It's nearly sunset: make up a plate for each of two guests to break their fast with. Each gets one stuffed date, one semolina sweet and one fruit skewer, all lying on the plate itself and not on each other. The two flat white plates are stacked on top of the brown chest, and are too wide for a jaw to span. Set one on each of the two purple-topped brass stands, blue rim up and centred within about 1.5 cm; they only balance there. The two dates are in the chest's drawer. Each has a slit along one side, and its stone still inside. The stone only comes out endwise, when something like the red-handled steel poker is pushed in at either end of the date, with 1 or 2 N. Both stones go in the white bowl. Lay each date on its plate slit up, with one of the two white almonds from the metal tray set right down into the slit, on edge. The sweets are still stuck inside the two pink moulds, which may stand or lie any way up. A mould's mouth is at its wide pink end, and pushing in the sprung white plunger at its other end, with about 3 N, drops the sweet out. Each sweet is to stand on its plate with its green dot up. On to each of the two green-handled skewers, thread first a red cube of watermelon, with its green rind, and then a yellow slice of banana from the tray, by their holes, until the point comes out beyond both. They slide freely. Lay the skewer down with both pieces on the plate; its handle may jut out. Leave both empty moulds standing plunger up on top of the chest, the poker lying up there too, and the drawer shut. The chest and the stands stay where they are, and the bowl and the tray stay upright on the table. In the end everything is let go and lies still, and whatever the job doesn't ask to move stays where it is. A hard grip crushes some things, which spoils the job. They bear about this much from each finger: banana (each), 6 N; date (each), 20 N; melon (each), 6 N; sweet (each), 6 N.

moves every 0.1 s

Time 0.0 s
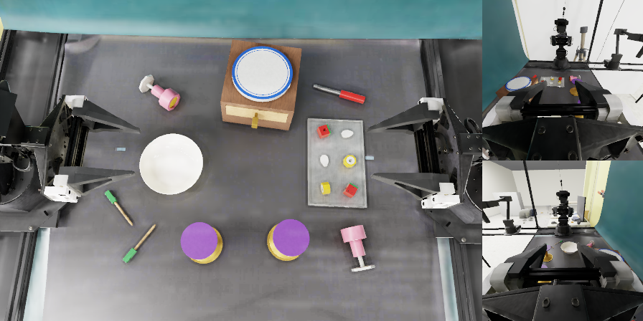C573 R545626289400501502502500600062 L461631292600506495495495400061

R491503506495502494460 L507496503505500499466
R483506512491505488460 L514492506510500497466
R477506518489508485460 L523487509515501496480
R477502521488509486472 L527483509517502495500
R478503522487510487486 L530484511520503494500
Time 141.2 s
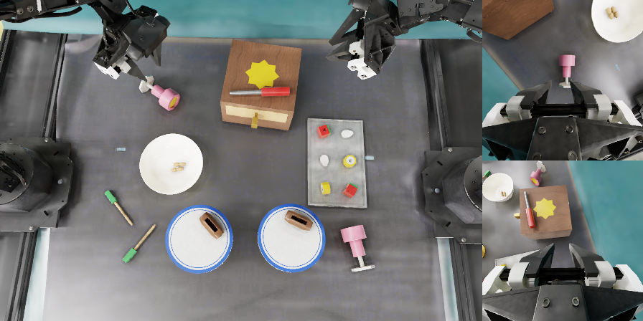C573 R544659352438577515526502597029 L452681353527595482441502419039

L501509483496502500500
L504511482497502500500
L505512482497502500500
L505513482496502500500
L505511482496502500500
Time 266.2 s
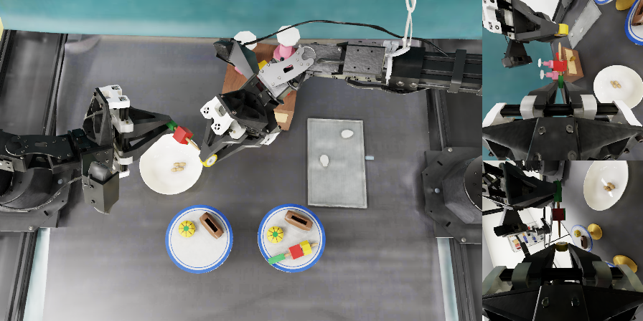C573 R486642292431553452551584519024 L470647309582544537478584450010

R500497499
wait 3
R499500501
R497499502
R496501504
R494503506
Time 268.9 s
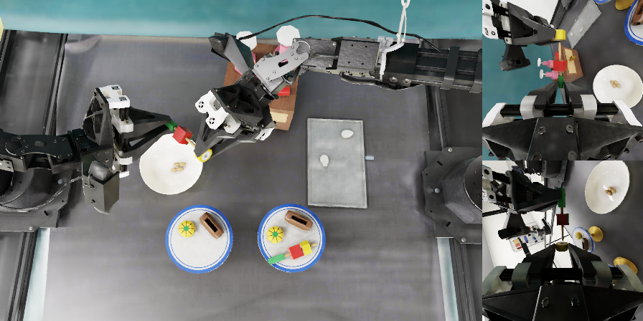C573 R484642294430553452551584519024 L470647310582544537478584450010

L501497499
L501498499
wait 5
R500500500
hold
R499501501501501501500
R498501502
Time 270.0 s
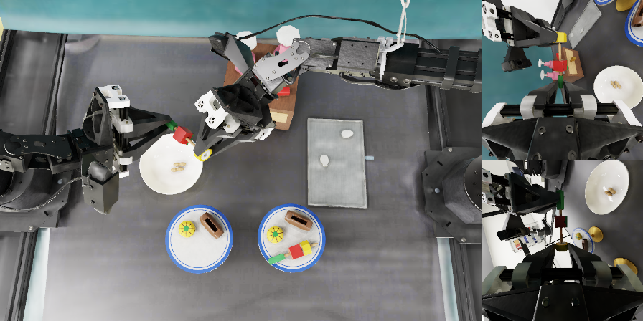C573 R484642294430553452551584519024 L470646309582544537478584450010

R498501501
R499501500
R498501501501501500500
R497501502
R496502503
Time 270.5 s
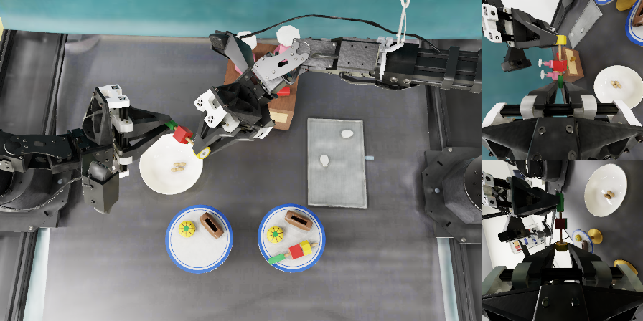C573 R484642295429553454551584519024 L470646309582544537478584450010

R495502504
R493503505
R492502507
R492502509
R493502508
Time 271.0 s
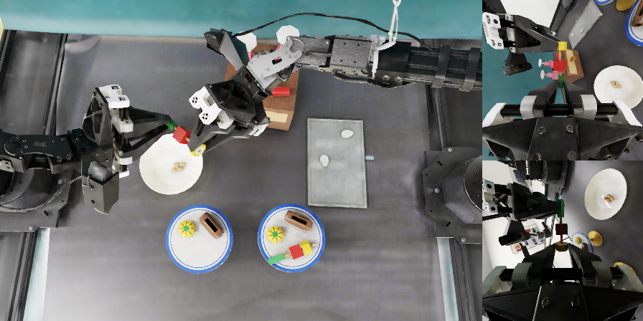C573 R482643296429553454551584519024 L470646309582544537478584450010

R493502508
R492502508
R492502508
R495502506
R497500504
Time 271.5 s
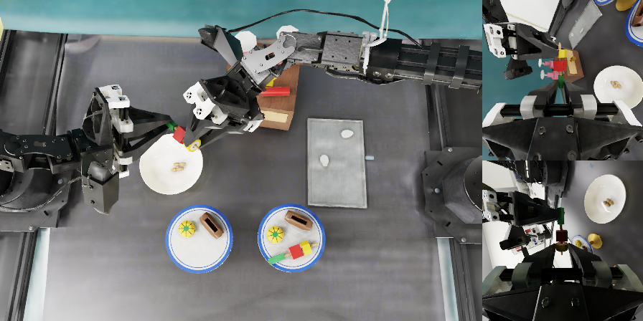C573 R480644298429553454551584519024 L470646309582544537478584450010

R498501502
R498501502
R498500502
R498501502
R498500502
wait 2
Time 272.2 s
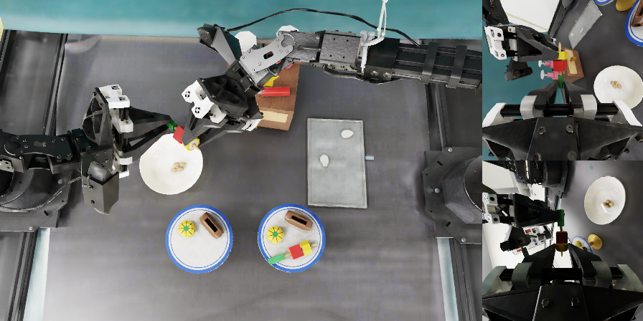C573 R479644299429553454551584519024 L470646309582544537478584450010

hold
hold
hold
R500500500500500501514
R500499500500500501514
R500501500500500500508
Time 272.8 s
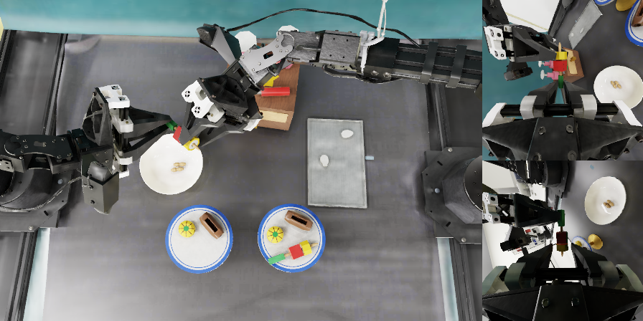C573 R479644299429553454550584519036 L470646309582544537478584450010

hold
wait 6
R510494501
R519488502
R531490499503497499500 L501504497497498502490
R539491495507493499500 L502507494494497505490
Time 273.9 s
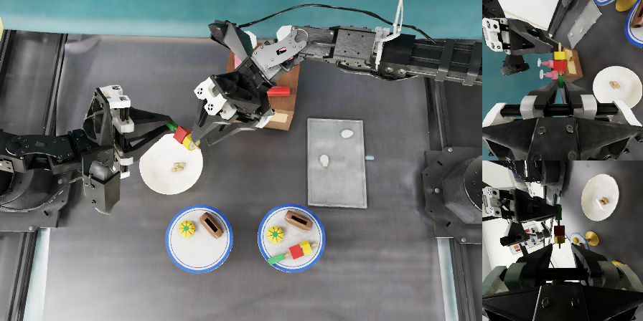C573 R485643299430555454551583522036 L470647309581546537477582448010

R533497494506493498500 L503506494494497504490
R528507491508491497500 L503510489491496507490
R527517490511488496500 L504513484488495509490
R530522490514485495500 L503515478485495511490
R531523488514484495500 L503515475484494512490
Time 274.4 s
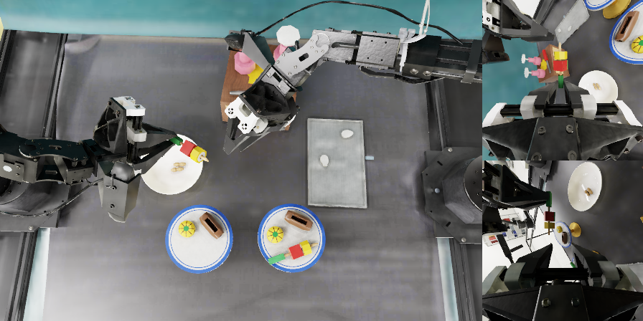C573 R498648297441566453550575542036 L472652303571562534473569433010

R531522489514484495500 L502516473483494512490
R532523488514484494500 L501515470483494512490
R532523491514484494500 L500513467484494512490
R532523492514483494500 L499512464484494512490
R532522495514483494500 L499511461484495511490
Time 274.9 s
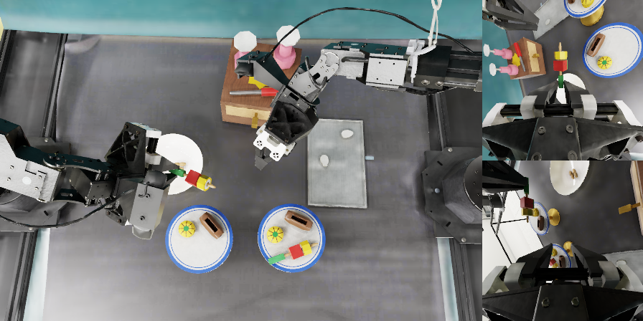C573 R511659295459580456543559568037 L472658290554581523471544415010

R532521496514484494500 L498510461484495511490
R532521498513484494500 L497508459484495512490
R531520500514484494500 L496506457483494512490
R521513499509489495500 L497503471489497507490
R521512500509489495500 L498502470489497507490
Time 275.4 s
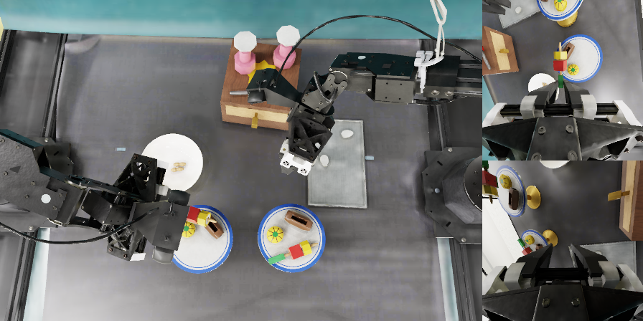C573 R522667297474590465531542585037 L470662274539592509474520406010

R524514502510487495500 L497501465487496508490
R520511500508490496500 L497501471490497506490
R520511502509490496500 L497508471491497506490
R523513504511487495500 L497516469490497507490
R519511503509489496500 L498514474492498505490
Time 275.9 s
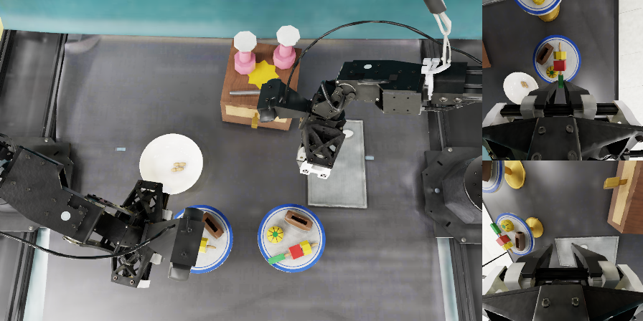C573 R531672299484595475518528594037 L469666262527596497479503402010

R520511505510489496500 L499514486495499502490
R523512508512487495500 L500517494
R526513510513485494500 L499513498
R526513512514484493500 L497508500
R518509507509489495500 L497503501
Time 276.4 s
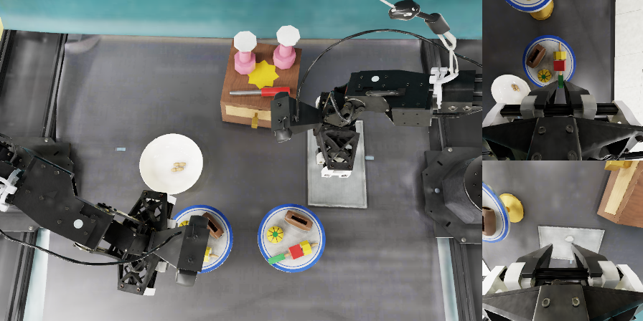C573 R540677304495599489500511599037 L470670259527596494480500402010

R514510505508491496500 L496503501
R513511506508492497500 L496502501
R513511506508491497500 L496503501
R512510504506492497500 L497500500
R508511501504495497500
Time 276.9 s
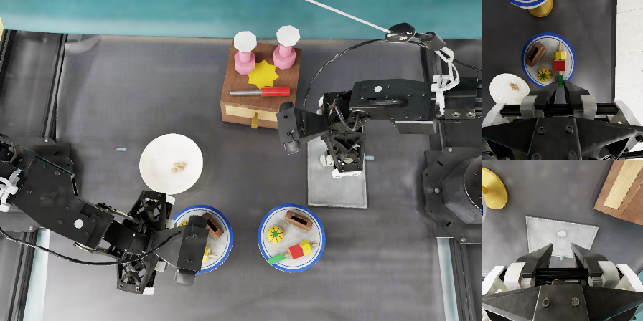C573 R545680308499600499490501599037 L469672259526596494480500402010

R505511499502498498500
R504512498
R504513497 L501498500
R504514497
R504512497
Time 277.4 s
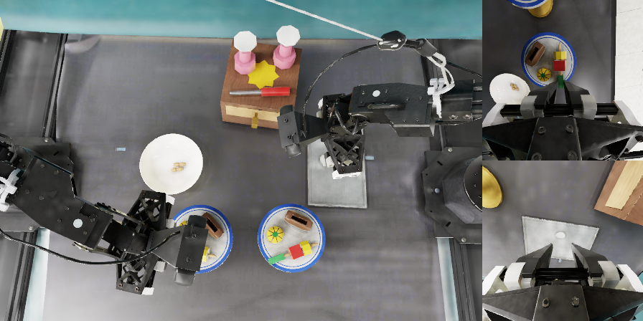C573 R545683308498600500489500599037 L469671259526596494480500402010

R504509497
R504507497
R504507497
R504506497
R503504497
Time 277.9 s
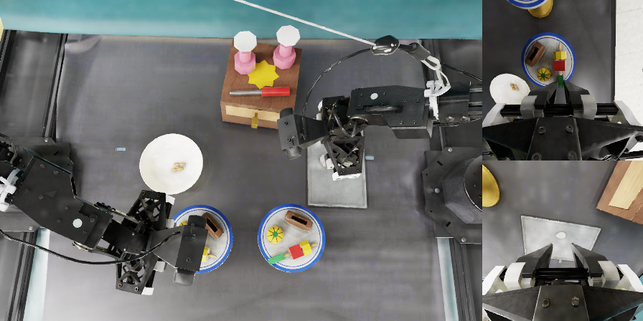C573 R546685308500600500488500599037 L469671259527596494480500402010

R502503498
R501502499
hold
hold
hold
hold
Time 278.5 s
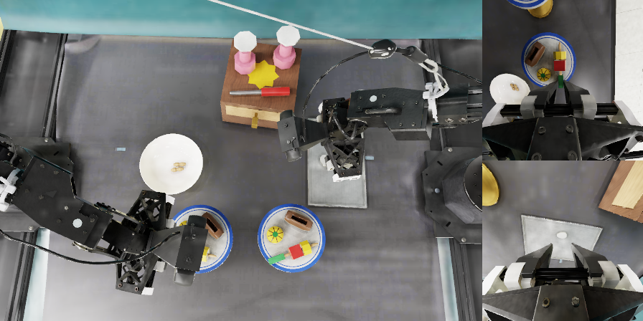C573 R546685307500600500488500599037 L469671259527596494480500402010

L500500500500500500514
L500499499500500500514
L500500500500500500511
hold
hold
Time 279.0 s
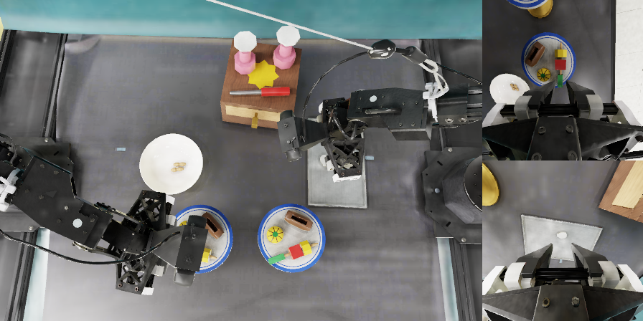C573 R546685307500600500488500599037 L469671259527596494480500402023

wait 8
R500510500
R500517500
R500520500500501500500
R500518500
R500512500
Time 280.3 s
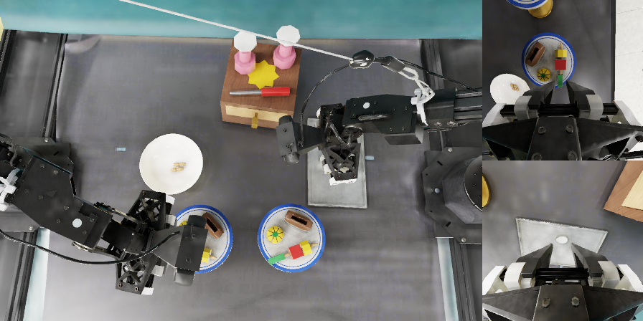C573 R546692307500600500489500599037 L469671259527596494480500402023

R500509500
R500509500
R500509500
R500509500
R501509499
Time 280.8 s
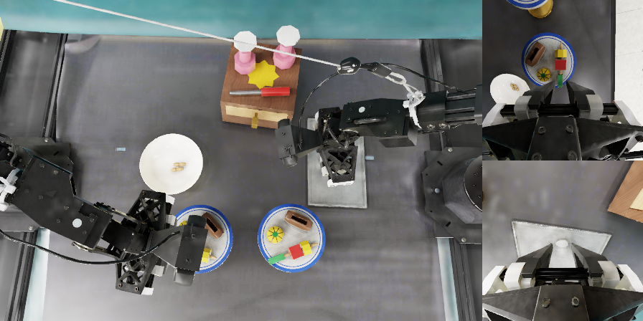C573 R546696307500600500489500599037 L469671259527596494480500402023

R500509500
R501507500
R501503500
hold
hold
hold
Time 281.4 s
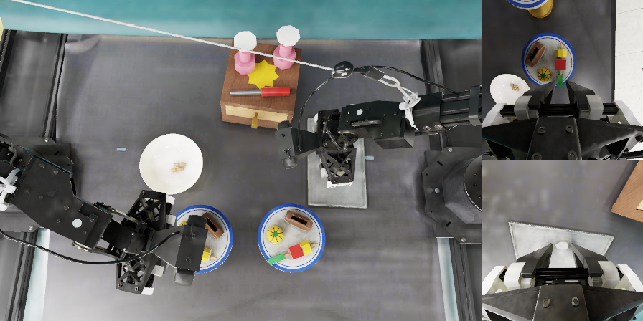C573 R546697307500600500489500599037 L469671259527596494480500402023

R500500500500501500483
R500500500500501500482
R500500500500500500490
R500500500500500500495
R500500500500500500495
R500500500500500500495
R500500500500500500505
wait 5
R500490500 L498489500
